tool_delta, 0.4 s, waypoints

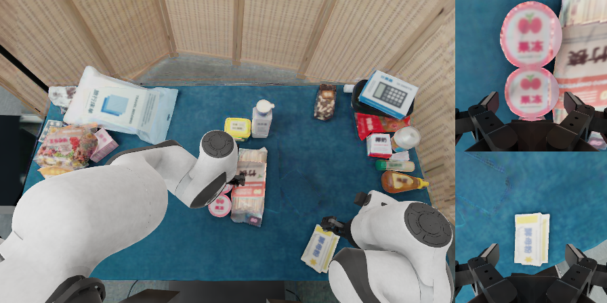R 310 742 37, 0 100 0, 88 0 -47, 85. L -21 829 209, 0 100 -1, 99 0 -11, 84. Camera 879, 0 93 36, 100 0 0

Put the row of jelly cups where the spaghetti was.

R500500500 L504500519500501500501
